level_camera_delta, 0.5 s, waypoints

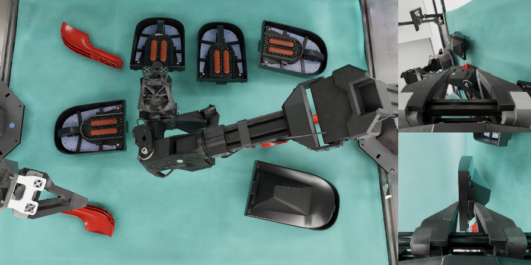R -76 684 293, -2 36 93, -3 93 -36, 21. L -178 538 22, 82 54 -20, -53 84 14, 40. Camera 791, 1 97 23, 100 -1 0

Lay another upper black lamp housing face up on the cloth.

R503534509501501499479 L500500500500500500499
